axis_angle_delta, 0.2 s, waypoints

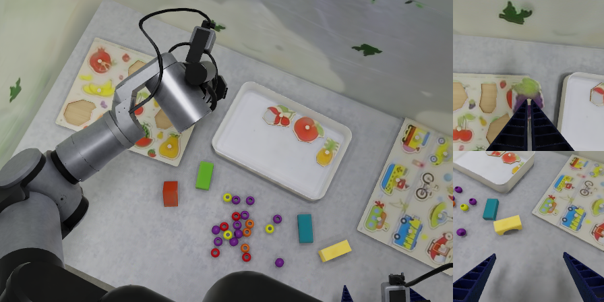R 255 -217 82, 61 36 -71, 51 -86 0, 103. L 505 257 88, 50 6 -86, 13 -99 1, 7. Camera 124 33 1119, 24 11 -96, 41 -91 0

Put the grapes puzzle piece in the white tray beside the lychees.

right gripper: 10.3
left position: 0.8 -6.0 -0.3; rotation: 0.10 0.00 -1.00 6.1; gripper: 0.0
